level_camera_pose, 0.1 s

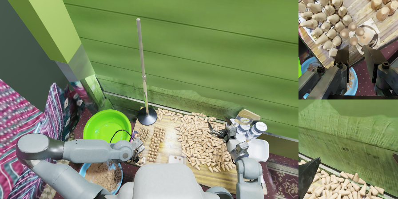R 361 934 406, -25 25 94, 96 -3 26, 101. L -96 1113 236, 13 99 12, 66 0 -75, 20. Camera 1176, -1 87 50, 100 2 0
R590734351475525594596497526101 L476778309513599512566500425020

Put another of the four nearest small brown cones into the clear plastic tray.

L476780309513598512566500425021
